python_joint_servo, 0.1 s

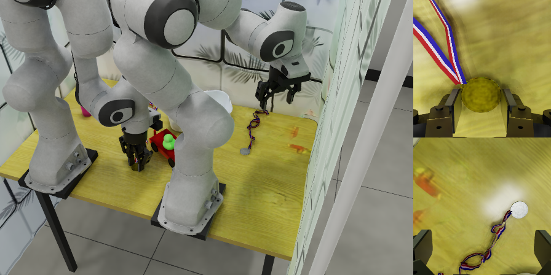R joints -33 -33 0 -165 0 131 61, 273 -408 216, 0 1 -100, -65 76 1, 85. L joints -85 4 -2 -174 -55 172 -57, 54 -2 20, -13 4 -99, -33 -94 0, 35. Camera -766 -518 1025, 69 23 -68, 32 -95 1
right.servo_j([-0.582, -0.578, -0.002, -2.872, 0.001, 2.291, 1.071])
right.gripper.move(0.085)
left.servo_j([-1.482, 0.062, -0.032, -3.044, -0.963, 2.995, -0.995])
left.gripper.move(0.035)

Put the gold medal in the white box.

left.servo_j([-1.482, 0.062, -0.032, -3.044, -0.963, 2.995, -0.993])
left.gripper.move(0.032)
